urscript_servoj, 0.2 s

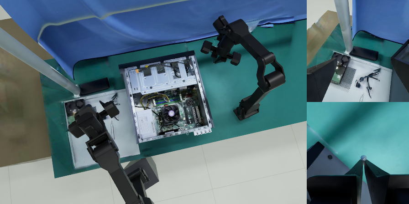R joints -6 103 81 -77 -12 46, 292 -307 100, -14 23 -96, -80 -59 -2, 1. L joints -1 71 74 -43 0 0, 357 309 278, 77 0 -64, 0 -100 0, 86. Camera 134 168 1140, 13 -10 -99, -52 -85 1
servoj([-0.1101, 1.8035, 1.4104, -1.3477, -0.2103, 0.8004]) # right
rq_move(251) # right
servoj([-0.0128, 1.2315, 1.2923, -0.7543, -0.0078, -0.0071]) # left
rq_move(0) # left

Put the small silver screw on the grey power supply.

servoj([-0.0983, 1.7645, 1.4743, -1.4125, -0.2258, 0.7932]) # right
rq_move(255) # right
